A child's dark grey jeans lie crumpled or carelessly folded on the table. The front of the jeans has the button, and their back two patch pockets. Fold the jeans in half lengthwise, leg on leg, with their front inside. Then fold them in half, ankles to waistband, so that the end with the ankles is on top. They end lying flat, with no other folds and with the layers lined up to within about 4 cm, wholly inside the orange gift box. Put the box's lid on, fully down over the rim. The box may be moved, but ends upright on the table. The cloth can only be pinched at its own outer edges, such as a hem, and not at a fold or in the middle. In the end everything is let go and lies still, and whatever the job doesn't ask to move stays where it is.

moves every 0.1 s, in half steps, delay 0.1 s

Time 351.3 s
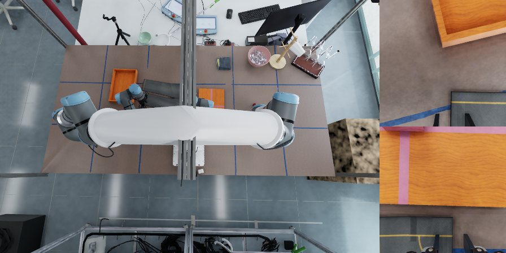C576 R499895376500600500499500400039 L395895397500600500528500596040

R498506506 L502508501
R498506506 L503508499
R497506505 L501508498
R498506503 L501508498
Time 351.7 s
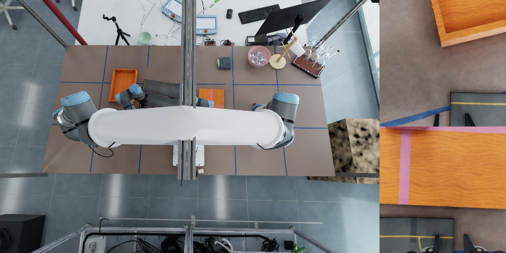C576 R499896377500600500501500400039 L395896397500600500528500596040

R498506503 L501508498
R498506503 L501510498
R498508503 L501510498
R499508502 L501510498
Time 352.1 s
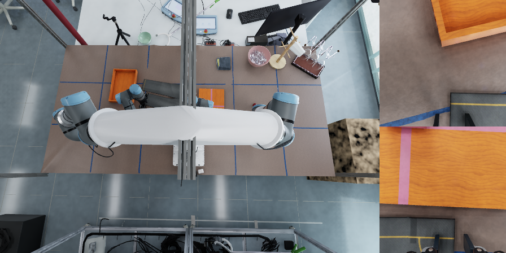C576 R499897377500600500501500400039 L395897397500600500528500596040

R499508502 L503510499
R497508501 L503510499
R500500500 L500500500
L500500500
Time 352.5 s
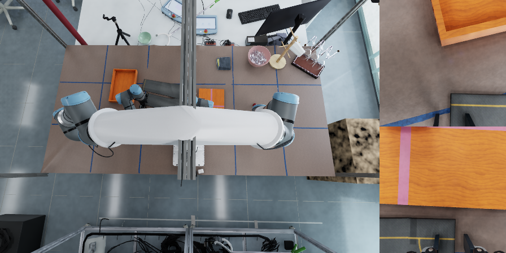C576 R499897377500600500501500400039 L395898397500600500528500596040

hold
R501496498
hold
R503498499500500500461 L500498500500500500461
R500498500500500500461 L500500500500500500461
R500500500500500500461 L500500500500500500461
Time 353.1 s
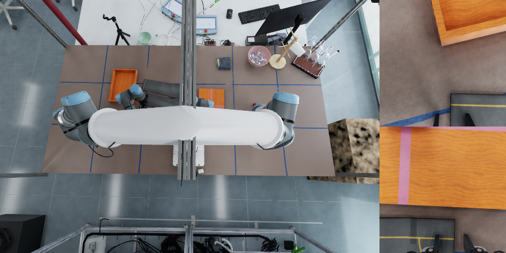C576 R499897377500600500501500400039 L395898397500600500528500596040

hold
R500500500500500500472 L500500500500500500471
R500500500500500500487 L497498498502500501482
R500500500500500500488 L499496494500500500488
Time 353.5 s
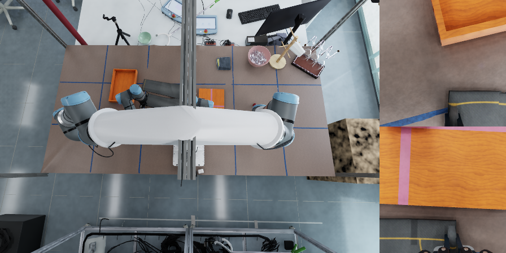C576 R499897377500600500501500400012 L395897397500600500528500596012

R500500500500500500488 L499498497500500500488
L499500497500500500488
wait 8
R501470503 L501476503
R499440504 L499452504
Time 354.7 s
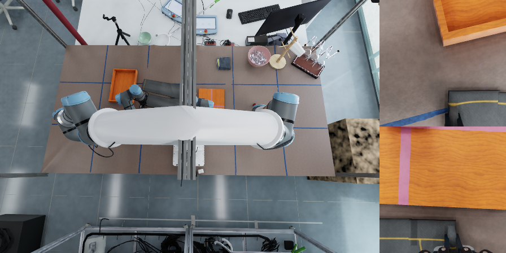C576 R499897377500600500501500400012 L395897396500600500528500596012

R499412512 L501428510
R498394521 L498414518
R496384531 L499408526
R498382539500498500490 L498408532500498500490
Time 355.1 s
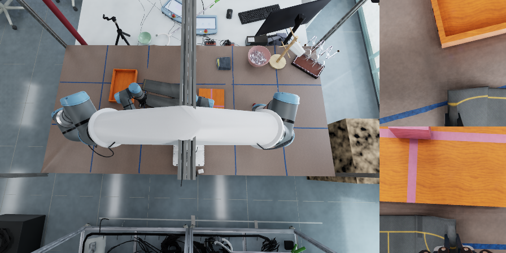C576 R499888378500600500501500400012 L396890397500600500528500596012

R497386548 L499410540
R497390555 L502412547
R497398565500496500490 L502418554500496500490
R495404572 L502422562
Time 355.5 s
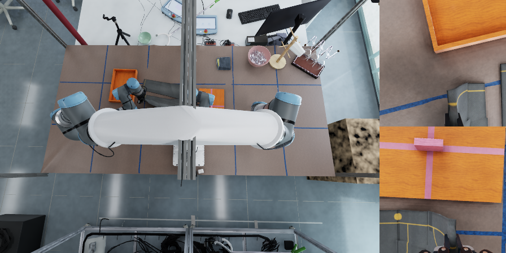C576 R499875383500600500502500400012 L395879402500600500527500596012

R496420567 L500436558497496501490
R496436560497496501490 L502448552
R496450553 L500460546494498501490
R497460548493498500490 L499468540492498502490
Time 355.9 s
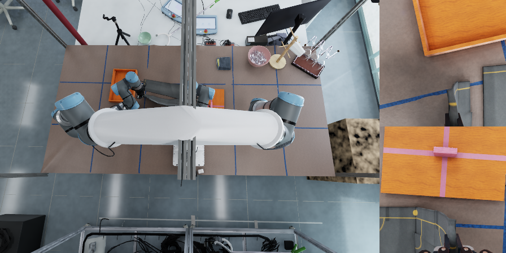C576 R498865391500600499503499400012 L396871408500600499526501597012

R499470540494498498490 L498476535492498502490
R499474540491498499490 L498480535492498502490
R498476542491498499490 L498482535489498502490
R497478544491498499490 L499482538489498502490
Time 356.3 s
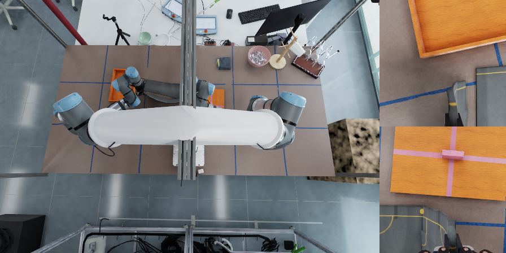C576 R498862396501600496504496400012 L396868412499600496525504597012

R498478547491498499490 L500482539489498502490
R498480539491498499490 L498484535489498502490
R498484542491498499490 L500486536489498502490
R498486542491498499490 L499488538489498502490
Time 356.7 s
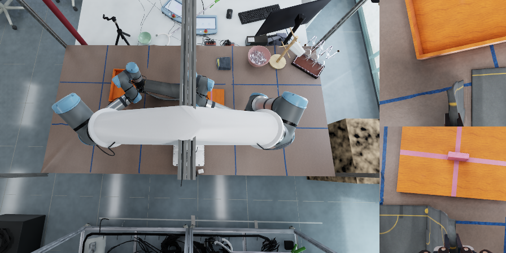C576 R498859400501600493505492400012 L396866417498600491524509597012

R498488547490498501490 L499490540489498502490
R497488548490498501490 L499490540489496502490
R498490542491498499490 L500492536491498503490
R498492542491498499490 L500494536489498502490
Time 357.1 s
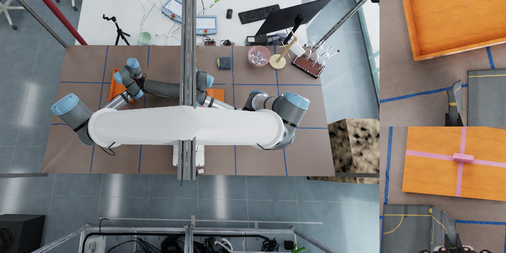C576 R498858406502599488506488401012 L396865421497599486523514596012

R497494544491498499490 L499496538489498502490
R498496547491498499490 L499498540489498502490
R498498549490498501490 L498498542489496502490
R498498542491498499490 L500498536491498503490
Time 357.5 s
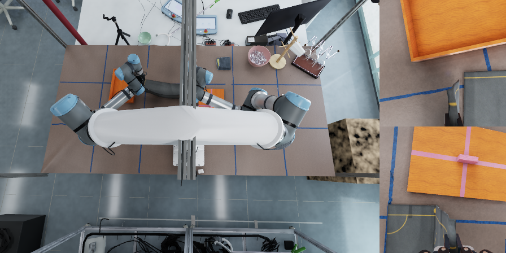C576 R498858411502599484507484402012 L396865426496598482523519596012

R498500542490498501490 L500500536489498502490
R498504542490498501490 L500502536489498502490
R499506545490498501490 L500504539489498502490
R497508548490498501490 L499506540489498502490
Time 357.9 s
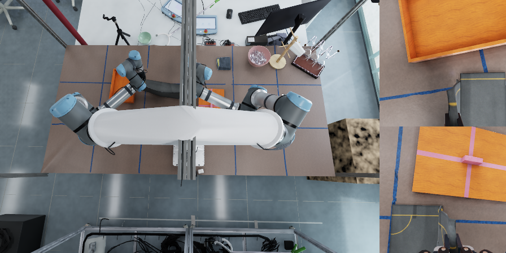C576 R498858415503598481508480402012 L396865429496597478522523595012

R497506541491498499490 L500504536490498501490
R497510541491498499490 L498506535489498502490
R497512541491498499490 L500508536489498502490
R497514544491498499490 L499512538489498502490
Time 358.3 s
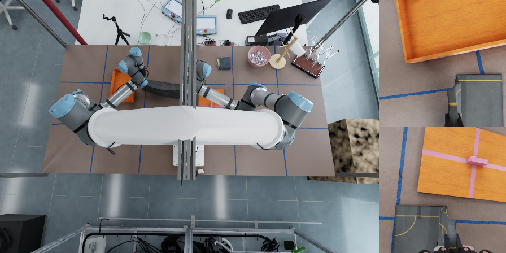C576 R498860420503597476508476403012 L396866434495596473521528594012

R496516545490498501490 L499514540489498502490
R498514539493500500490 L498512535491498503490
R498518539492500502490 L499514533491498503490
R499520538490500501490 L499514533491498503490
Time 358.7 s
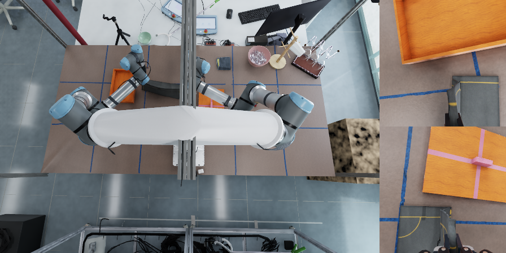C576 R497862425504596473509473404012 L396868437494595469520532593012

R498524539490498501490 L499516533489498502490
R498526539490498501490 L498518535489498502490
R497522537491498499490 L499518531489498502490
R497524537493498500490 L499520531489498502490
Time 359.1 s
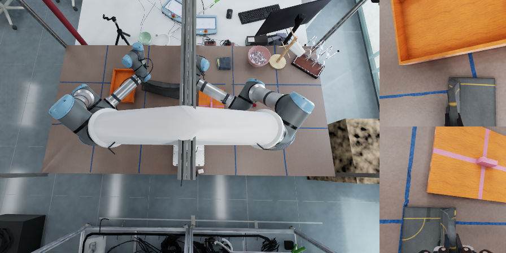C576 R497866429504595468509468406012 L396870442493593464519536591012

R497526534491498499490 L499522531489498502490
R497530534491498499490 L499522531489498502490
R497532534490498501490 L499524531489498502490
R498530532490500501490 L500522529492498502490
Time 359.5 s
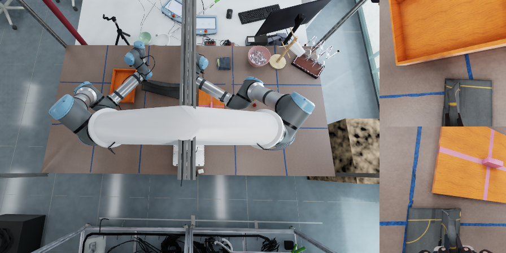C576 R497869432505594465510465407012 L396873444492592460518540590012

R499532531492500502490 L499524526492498502490
R498532528493500500490 L501524524492498502490
R499532526493500500490 L499524523492498502490
R498530525493498500490 L500524522492498502490
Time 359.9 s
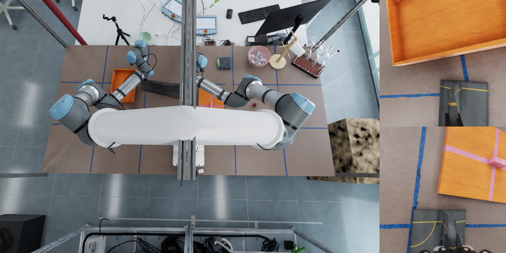C576 R497874436505592461510461409012 L396877448492590456517544588012

R497528522493498500490 L499522519492498502490
R498524521493498500490 L501522517492498502490
R498518518 L501518513492500502490
R497518515 L502516511
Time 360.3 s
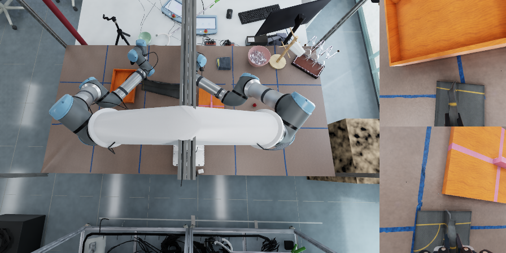C576 R497877438506591459511458410012 L396879450491588454516547587012

R498516513 L503516509
R498516513 L503516507
R498514511 L503514507
R498514511 L503514507
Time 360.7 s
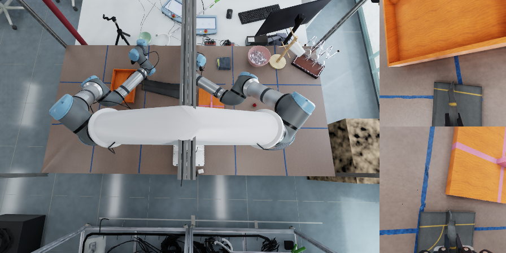C576 R497880439506590458511457410012 L396881451491587452516549586012

R497512508 L503512507
R497512508 L503512507
R496510507 L502510504
R497510505 L502510504
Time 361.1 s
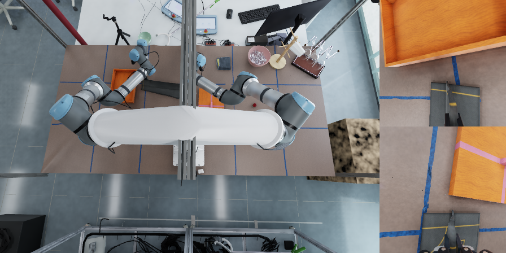C576 R497882440506590458511457410012 L396883451491587452516549586012

R495508504 L502508504
R495508504497500501490 L502508504
R496506502 L502506504
R496506502 L502506504
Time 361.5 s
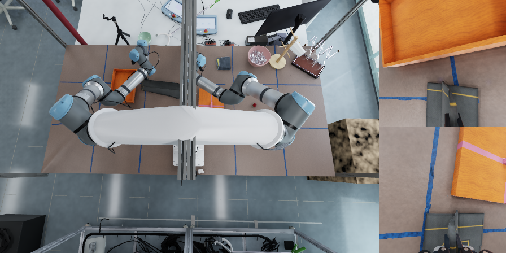C576 R497883441506590457511457410012 L396884452491587452516549586012

R496506502 L503506502497498501490
R496506502 L503506502
R495506504 L503506502
R495506504 L503506502
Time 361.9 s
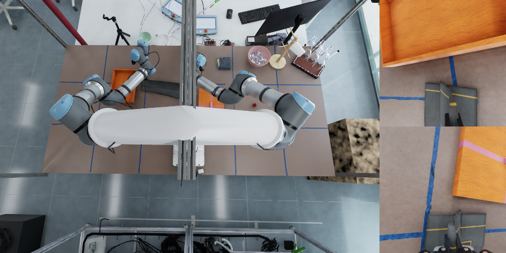C576 R497884441506590457511456411012 L396885452491587451516550585012

R496506502 L502506504
R496506502 L502506504
R496506502 L502506504
R499506502 L503504502
